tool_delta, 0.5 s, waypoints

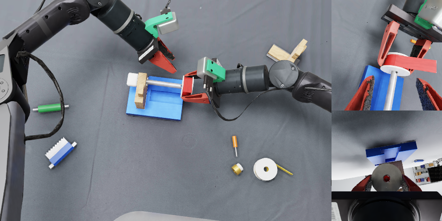R 55 855 252, -89 45 4, -13 -17 -98, 54. L 9 798 295, 68 62 -38, 8 -58 -81, 46. Camera 921, 0 97 22, 100 0 0

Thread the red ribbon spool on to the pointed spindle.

R495500511500500500459 L500500500500500500501
